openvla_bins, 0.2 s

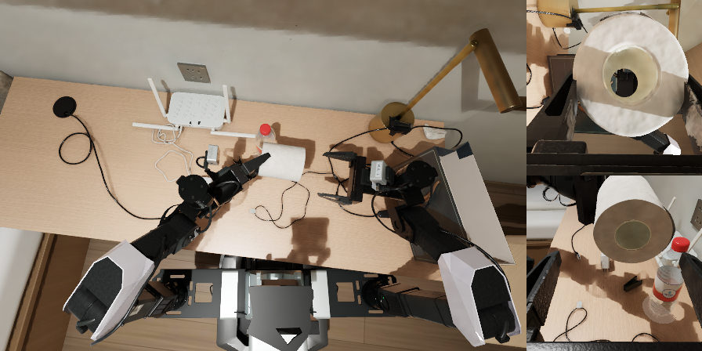R 146 -2 593, -98 -17 4, 18 -96 22, 91. L 4 -33 605, 81 -55 18, 7 -22 -97, 69. Camera 865, 0 -22 -98

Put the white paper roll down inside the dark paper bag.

128 128 128 128 128 128 250 132 130 128 128 133 128 76
